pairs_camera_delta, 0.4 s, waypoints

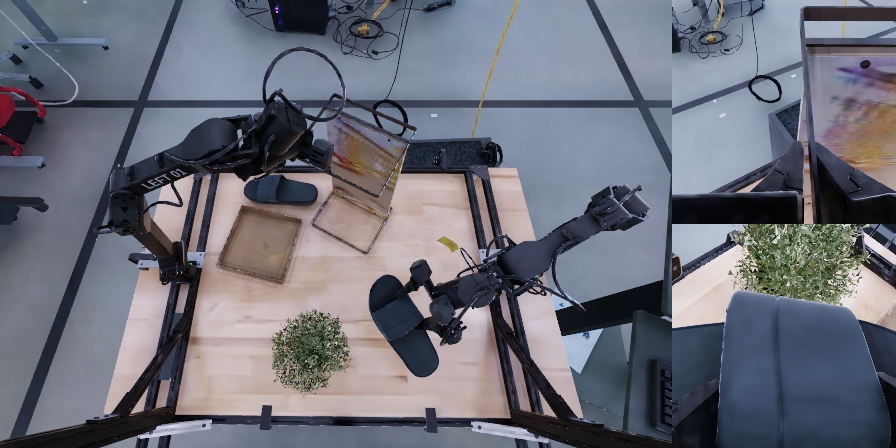R 151 189 699, -78 42 46, -46 -89 1, 66. L -57 -194 683, 43 -45 78, 87 44 -23, 2. Camera 931, -1 -41 -91

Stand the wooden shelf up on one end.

R: position x=+0 y=+0 z=+0 rotation rx=+0.1 ry=+0.0 rz=-0.1 grip=-38 | L: position x=+1 y=+2 z=+2 rotation rx=-0.7 ry=-0.4 rz=+0.4 grip=+40
